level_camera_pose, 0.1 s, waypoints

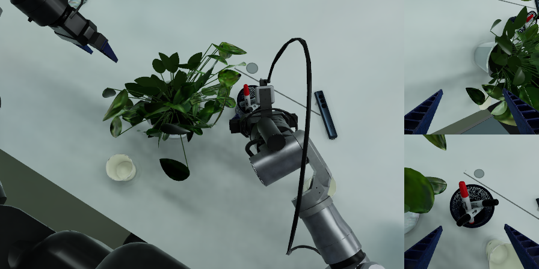R 149 903 274, -6 78 62, 99 0 10, 103. L -247 791 392, 45 88 -16, 76 -47 -45, 103. Camera 1032, 0 97 23, 100 0 0
R537726318494578562599500510103 L438698348545588484576453455103

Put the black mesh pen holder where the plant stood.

R537730321494578562600500510103
